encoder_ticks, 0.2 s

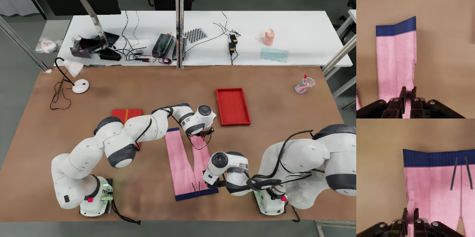R joints 81 -9 -2 -163 -4 150 -106, 71 -191 93, 2 -7 -100, -14 99 -7, 11. L joints -64 46 -1 -82 -2 131 -71, 318 -145 90, 0 -8 -100, 14 -99 8, 11. Camera -145 21 1271, 45 0 -89, -1 -100 0
2965,1950,2022,197,2000,3754,847,11,1316,2569,2040,1114,2028,3541,1241,11

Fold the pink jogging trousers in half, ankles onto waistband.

2975,1916,2028,245,2027,3686,838,0,1321,2481,2045,1026,2032,3522,1245,0
